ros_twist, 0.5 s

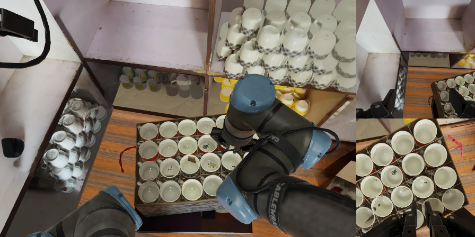R 342 -82 51, 3 -1 -100, -23 -97 0, 17. L 376 363 436, 51 3 -86, 0 -100 -4, 88. Camera 74 -1 756, 44 11 -89, 12 -99 -6

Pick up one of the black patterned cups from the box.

right_twist: {linear: {x: -0.010, y: 0.080, z: -0.105}, angular: {x: 0.01, y: 0.13, z: -0.06}}
right_gripper: {position: 0.017}
left_twist: {linear: {x: 0.000, y: 0.000, z: 0.000}, angular: {x: 0.00, y: 0.00, z: 0.00}}
left_gripper: {position: 0.088}
